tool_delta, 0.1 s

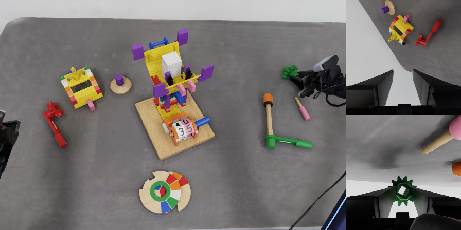R 409 646 531, -54 51 68, -79 -1 -62, 27. L -310 473 236, 1 58 81, -49 71 -51, 31. Camera 700, 2 86 51, 100 -2 0

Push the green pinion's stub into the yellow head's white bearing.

R488500493500499499473 L500500500500500500501
